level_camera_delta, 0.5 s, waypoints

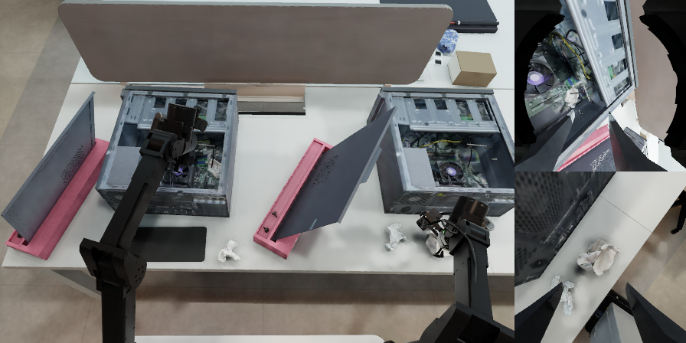R 505 894 307, 35 90 27, 56 3 -83, 87. L -164 783 560, 8 77 64, 38 -62 69, 51. Camera 999, 1 86 50, 100 -1 0

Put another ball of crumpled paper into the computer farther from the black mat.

R520541518503556504501 L517492411506548530515
